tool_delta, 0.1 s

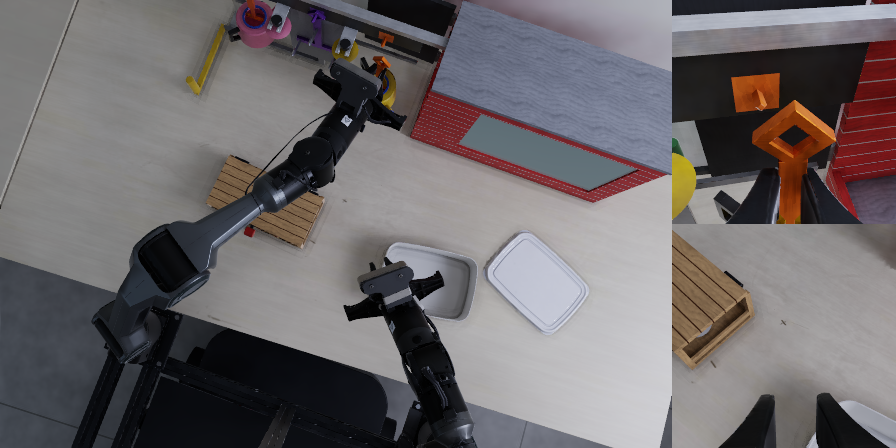R 74 1034 53, -24 71 67, 94 0 34, 20. L 68 992 378, 47 40 79, 87 -2 -50, 11. Camera 1232, 0 99 12, 100 0 0

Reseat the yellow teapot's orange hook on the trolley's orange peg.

R500500500500500500501 L503489511504500501489
